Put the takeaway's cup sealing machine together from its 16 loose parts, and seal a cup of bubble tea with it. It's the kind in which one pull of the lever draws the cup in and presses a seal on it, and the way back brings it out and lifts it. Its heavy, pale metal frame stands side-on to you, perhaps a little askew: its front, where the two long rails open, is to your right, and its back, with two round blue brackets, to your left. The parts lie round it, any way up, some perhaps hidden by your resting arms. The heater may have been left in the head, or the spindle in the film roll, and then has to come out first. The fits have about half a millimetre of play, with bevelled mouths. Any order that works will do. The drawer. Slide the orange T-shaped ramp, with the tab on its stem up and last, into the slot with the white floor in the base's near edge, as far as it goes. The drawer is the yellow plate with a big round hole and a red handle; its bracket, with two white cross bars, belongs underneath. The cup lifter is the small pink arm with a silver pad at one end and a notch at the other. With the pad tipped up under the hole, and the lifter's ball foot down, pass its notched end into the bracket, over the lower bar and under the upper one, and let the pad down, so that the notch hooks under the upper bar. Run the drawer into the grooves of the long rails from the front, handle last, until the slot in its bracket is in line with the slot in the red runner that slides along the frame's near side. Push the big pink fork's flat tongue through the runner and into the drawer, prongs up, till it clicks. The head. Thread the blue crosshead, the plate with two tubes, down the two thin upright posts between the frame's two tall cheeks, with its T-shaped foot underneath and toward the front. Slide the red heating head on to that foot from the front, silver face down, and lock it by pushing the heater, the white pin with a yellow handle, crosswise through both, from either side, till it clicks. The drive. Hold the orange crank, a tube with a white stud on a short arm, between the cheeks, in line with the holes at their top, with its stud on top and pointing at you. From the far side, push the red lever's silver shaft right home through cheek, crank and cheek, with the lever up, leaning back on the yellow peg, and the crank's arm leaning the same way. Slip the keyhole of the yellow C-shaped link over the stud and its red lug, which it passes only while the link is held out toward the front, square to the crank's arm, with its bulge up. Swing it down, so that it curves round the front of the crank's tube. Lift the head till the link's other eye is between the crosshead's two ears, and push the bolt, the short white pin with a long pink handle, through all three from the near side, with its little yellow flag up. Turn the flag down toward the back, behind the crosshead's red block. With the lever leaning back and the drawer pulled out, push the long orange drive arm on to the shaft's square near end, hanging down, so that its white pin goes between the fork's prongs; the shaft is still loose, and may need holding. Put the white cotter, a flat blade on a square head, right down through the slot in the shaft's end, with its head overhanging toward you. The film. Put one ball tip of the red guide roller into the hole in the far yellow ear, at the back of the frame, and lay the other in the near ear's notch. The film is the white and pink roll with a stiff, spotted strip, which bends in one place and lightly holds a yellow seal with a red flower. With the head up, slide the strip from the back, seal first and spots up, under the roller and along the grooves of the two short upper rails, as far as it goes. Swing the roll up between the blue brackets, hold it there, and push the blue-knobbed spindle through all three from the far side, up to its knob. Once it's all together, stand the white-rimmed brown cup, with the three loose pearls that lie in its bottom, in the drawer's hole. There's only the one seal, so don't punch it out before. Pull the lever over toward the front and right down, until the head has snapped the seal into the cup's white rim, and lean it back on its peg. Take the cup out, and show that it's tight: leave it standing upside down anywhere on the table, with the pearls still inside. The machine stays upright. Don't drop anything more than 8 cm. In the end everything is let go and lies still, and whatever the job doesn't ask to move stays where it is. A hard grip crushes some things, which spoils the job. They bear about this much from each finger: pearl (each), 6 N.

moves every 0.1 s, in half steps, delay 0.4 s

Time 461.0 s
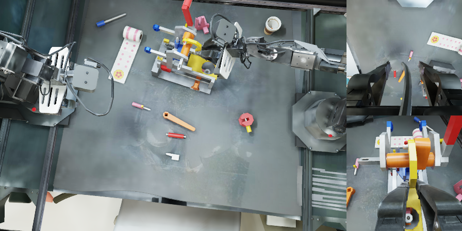C579 R521688336421556527531498595008 L442670298521598497509501600048

R497498506
R497494506
R499498508
R497498506
R497498506
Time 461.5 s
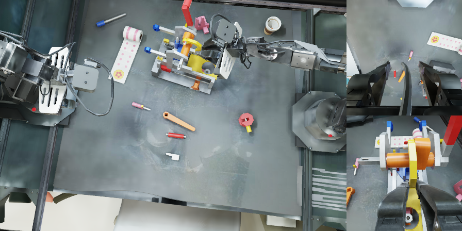C579 R521688336422556527531498595008 L442670298521598497509501600048

R497494508
R499496506
R497494506
R497498506
R497496506
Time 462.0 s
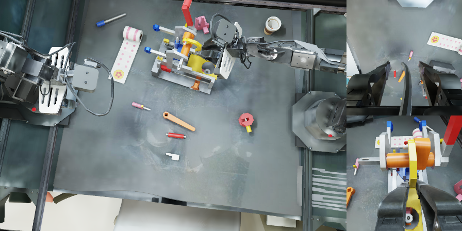C579 R521688336421556527531498595008 L442670298521598497509501600048

R497494506
R497494506
R497494506
R497496506
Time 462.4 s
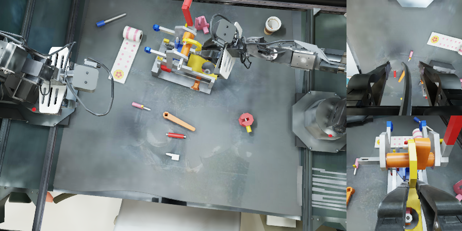C579 R521688336422556527531498595008 L442670298521598497509501600048

R500496504500502502500
R500498498500500500500
R500498500500502500520
R498498498498500500520
R498500498500500500513
R498504496
R495502494
R495502492
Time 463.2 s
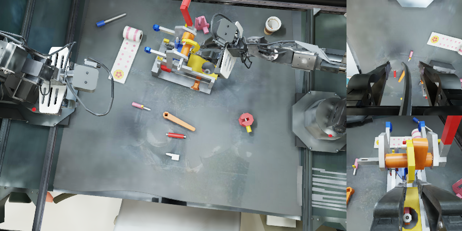C579 R522687337422556528532497595025 L442670298521598497509501600048

R495502494
R503496490
R513492485
R520488482
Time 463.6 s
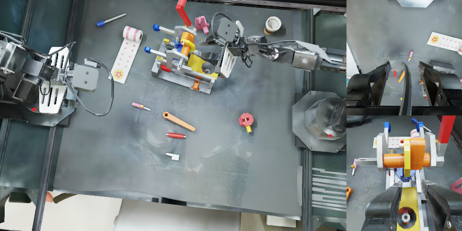C579 R522687337422556528532496595027 L442670298521598497509501600048

R522488484
R522488484
R522492484
R513498487
